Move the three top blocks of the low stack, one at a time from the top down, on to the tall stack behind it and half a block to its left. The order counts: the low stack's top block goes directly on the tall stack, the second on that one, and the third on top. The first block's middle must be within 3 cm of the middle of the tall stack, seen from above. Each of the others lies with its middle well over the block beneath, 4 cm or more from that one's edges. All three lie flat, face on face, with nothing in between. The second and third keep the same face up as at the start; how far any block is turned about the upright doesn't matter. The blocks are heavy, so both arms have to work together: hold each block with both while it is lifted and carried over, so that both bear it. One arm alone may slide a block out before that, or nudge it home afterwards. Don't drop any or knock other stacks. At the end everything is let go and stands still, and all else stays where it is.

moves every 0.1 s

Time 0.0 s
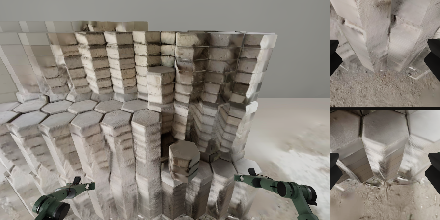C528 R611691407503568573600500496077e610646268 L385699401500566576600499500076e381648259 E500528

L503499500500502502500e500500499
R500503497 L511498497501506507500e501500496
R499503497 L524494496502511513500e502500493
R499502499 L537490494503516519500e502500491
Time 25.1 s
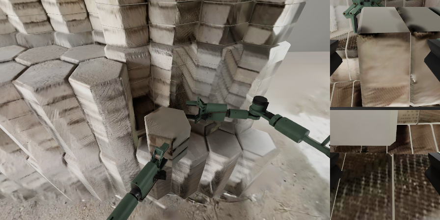C542 R520628404401502514498400500077e639606326 L501634347549512586494599490076e385640256 E496542

R491496505
R488498505
R487498505500499501500
R490498503
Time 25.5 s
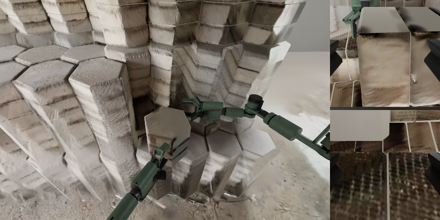C542 R516627407401500514500400501077e635607328 L501634347549512586494599490076e385640256 E496542

R489498500
R487499500
R489500500
R493498496
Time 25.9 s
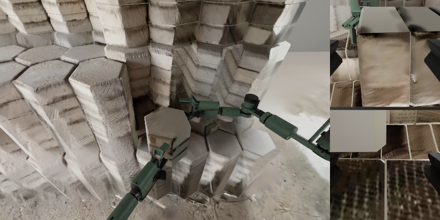C542 R511626406401500513500400500077e632607329 L501634347549512586494599490076e385640256 E496542

R494497493
R496497492
R499498493
R500499494
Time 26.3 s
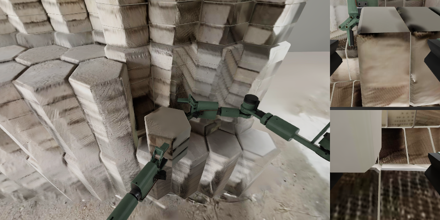C542 R510624404401500514500400499077e634607328 L501634347549512586494599490076e385640256 E496542

R501500496
R501500495
R501500494
R501501495
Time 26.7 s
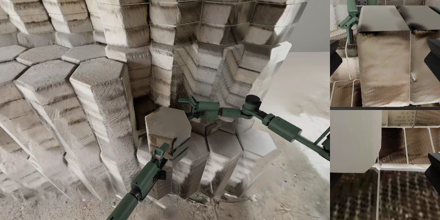C542 R511624404401500515500400498077e636607327 L501634347549512586494599490076e385640256 E496542

R501501495
R501500493
R502500493
R502500493
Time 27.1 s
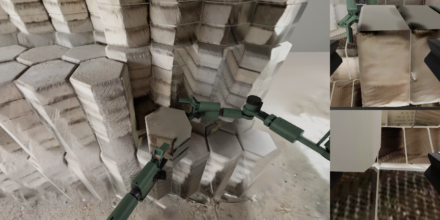C542 R512624403401500516499400497077e637607326 L501634347549512586494599490076e385640256 E496542

R501501492
R500501492
R501500492
R501500491498498501500
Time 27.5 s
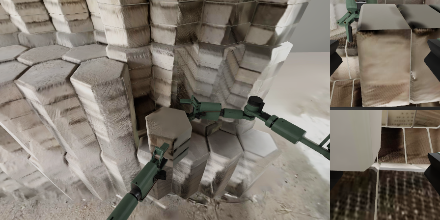C541 R515627401402500518499400496076e641610323 L503637346550512586494599490076e387642255 E496542

R501501490498498501500
R500501490497499501500
R500501491497499501500
R500500491497498500500
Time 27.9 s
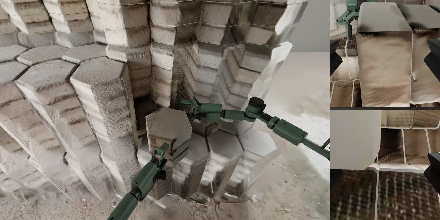C542 R513624401402500518500400496076e640608324 L501634347549512586494599490076e385640255 E496542

R500500490498498500500
R500501490497498501500
R500501490497498501500 B500499494
R499500489498498500500 B500499492
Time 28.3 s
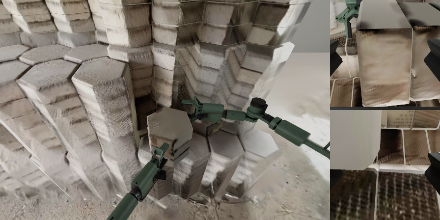C541 R517627399402500519499400496077e644611321 L503637346550512586494599490076e387642255 E496542

R499500488497498500500 B500499491
R499500488496498501500 B500499490
R499501488496498501500 B500499489
R499501488497497501500 B500499488
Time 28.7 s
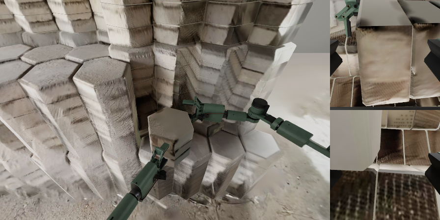C541 R518626399402500520499400495077e645610320 L503637346550512586494599490076e387642255 E496542

R498501488497497501500 B500499487
R496502495496497501500 B500499487
R496503502496497501500 B500499485
R496502500497498500500 B500499484
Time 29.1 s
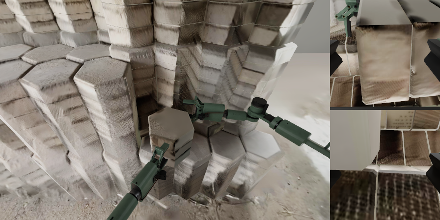C541 R518627400402500518500400497079e644610321 L503637346550512586494599490076e387642255 E496542

R500500500500500500500 B500500500
R500500500500500500500
R494504490498497500500
R498501497
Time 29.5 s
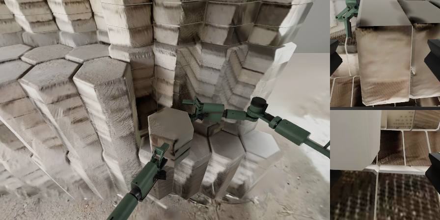C541 R518627399402500518499400497078e643610321 L503637346550512586494599490076e387642255 E496542

R499501496
R499501497
R499501497
R499501497
R499501497
R499501496
R499501497
R499501497
R499501499
R500501502
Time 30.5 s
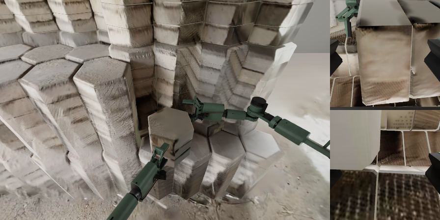C541 R518627400401500517500400497078e643610322 L503637346550512586494599490076e387642255 E496542

R505501500
R510501498
R513502497
R514502495
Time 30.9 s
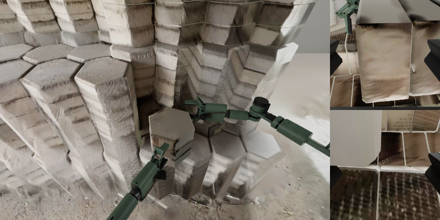C541 R521627398401500516500400497077e645610321 L503637346550512586494599490076e387642255 E496542

R509502496
R508504496499501499500
R510505494499501498500
R512507492498501498500
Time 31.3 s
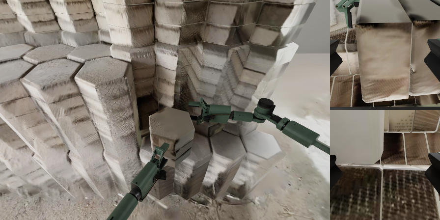C541 R525628396401501517498400499077e649609318 L503637346550512586494599490076e387642255 E496542

R508506494
R507505495500501498500
R507506494
R508507495499501498500
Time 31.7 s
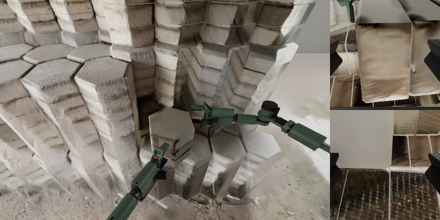C541 R528631393402504517496400500077e653608315 L503637346550512586494599490076e387642255 E496542

R507506495
R506505495500501498500
R505505495
R504504497499501499500
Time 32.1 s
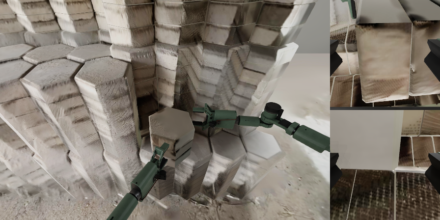C541 R531633391402507519494400501077e656608313 L503637346550512586494599490076e387642255 E496542

R504504498
R504504497500501499500
R503504497
R503503497500500499500
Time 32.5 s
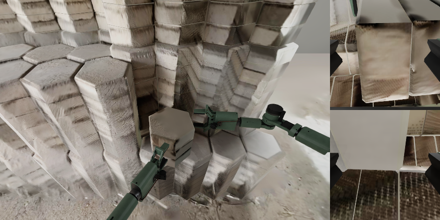C541 R532634389402508520492400502077e658607312 L503637346550512586494599490076e387642255 E496542

R503503497500500498500
R503503498
R503503498499501499500
R503503498
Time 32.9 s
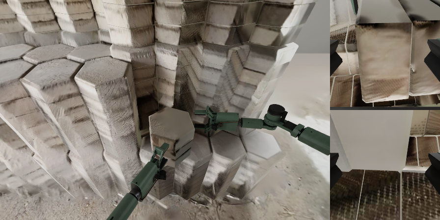C541 R533635388403510520490400503077e660606311 L503637346550512586494599490076e387642255 E496542

R503503498
R503503497
R503503497500501499500
R503503498
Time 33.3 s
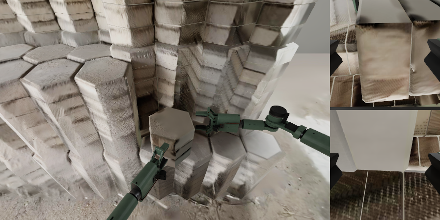C541 R534636387403511521490401503077e661606309 L503637346550512586494599490076e387642255 E496542

R503502498
R503503497500500499500
R502502499
hold
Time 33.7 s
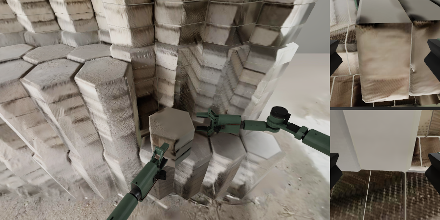C541 R535637387403512521489401503077e662606309 L503637346550512586494599490076e387642255 E496542

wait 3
R497498504
R495496509500499502500
R494495512501499503500
R493495511501499503500
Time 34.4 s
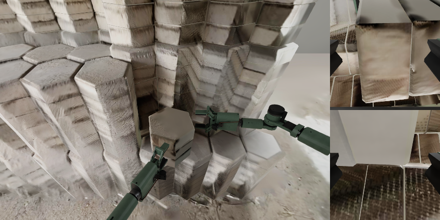C541 R534636391403509521491400502077e659607311 L503637346550512586494599490076e387642255 E496542

R493494510
R493494510500499502500
R494495511500498503500
R493495511501498503500
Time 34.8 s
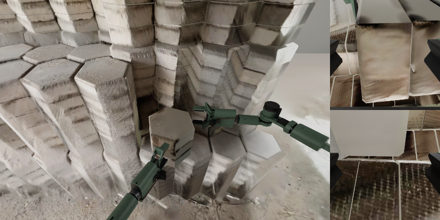C541 R531634395402506519494400502077e653608315 L503637346550512586494599490076e387642255 E496542

R492493511
R493494510500499502500
R493496509501499502500
R490496509501499502500
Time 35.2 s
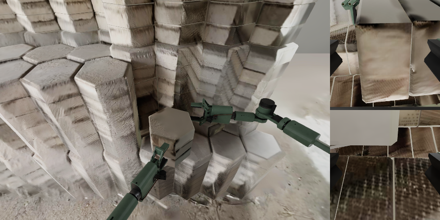C541 R528631400402503518497400501077e648609319 L503637346550512586494599490076e387642255 E496542

R489495509
R491495508500499502500
R490497505
R486499503
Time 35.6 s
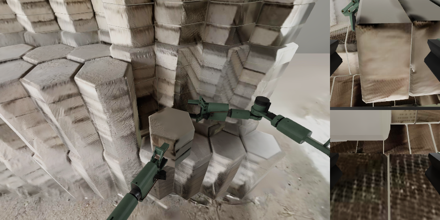C541 R524629403401501516499400500077e643609322 L503637346550512586494599490076e387642255 E496542

R486500502
R492500501
R493499498
R491498496
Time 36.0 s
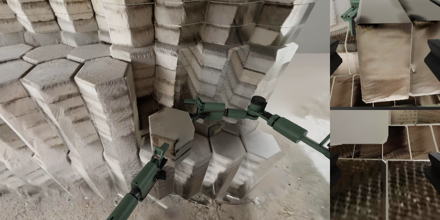C541 R520629403401501516499400500077e641610323 L503637346550512586494599490076e387642255 E496542

R493497494
R496497493
R498498493
R500499494
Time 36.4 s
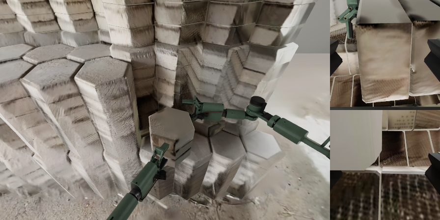C541 R518627400401500517500400500077e642610322 L503637346550512586494599490076e387642255 E496542

R501500495
R501501496
R501500496
R502500495
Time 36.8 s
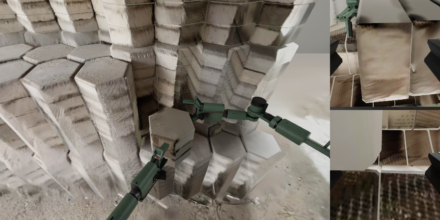C541 R518627400402501518499400499077e644610321 L503637346550512586494599490076e387642255 E496542

R501501495
R501501494
R501500494
R501501494
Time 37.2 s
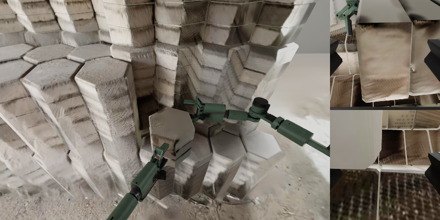C541 R520627399402501519499400498077e645610320 L503637346550512586494599490076e387642255 E496542

R501501493
R501500492
R500500492
R500501492
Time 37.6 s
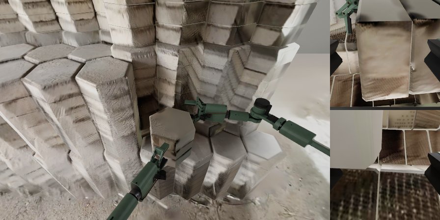C541 R521627399402501520498400497077e647610319 L503637346550512586494599490076e387642255 E496542

R500501491
R500500491
R500500490
R500500490
